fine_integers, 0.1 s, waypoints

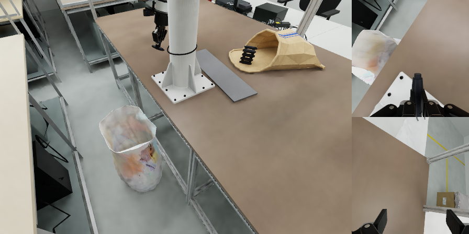R 687 -871 275, 43 -56 -71, 11 -75 66, 88. L -76 168 156, -29 -3 -96, 79 56 -26, 12. Camera -474 -682 634, 34 57 -75, 85 -52 -2
68652,-87136,27483,23913,3380,4891,8759,-7587,16842,15631,-13532,-25511,2398,1175

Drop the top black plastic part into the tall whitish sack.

68656,-87131,27488,23913,3380,4893,8760,-17089,10949,9631,-12992,-25377,2632,42
